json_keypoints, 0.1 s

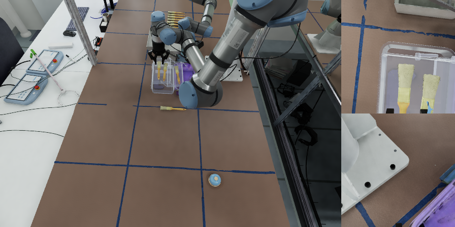R 215 41 58, -33 28 -90, 64 77 0, 22. L 469 141 158, 0 0 -100, -100 -9 0, 38. Camera 380 1118 1009, 0 -56 -83, -100 -3 2
{"right": {"points": [255.3, 7.5, 165.9, 201.9, 24.4, 57.6, 228.8, 56.8, 57.6]}, "left": {"points": [468.9, 140.8, 278.2, 440.0, 138.2, 158.2, 498.0, 143.6, 158.3]}}

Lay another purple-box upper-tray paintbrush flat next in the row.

{"right": {"points": [254.9, 7.6, 166.1, 208.8, 33.1, 57.9, 221.5, 48.5, 57.9]}, "left": {"points": [472.9, 124.5, 277.2, 444.1, 123.7, 157.2, 502.0, 125.4, 157.2]}}
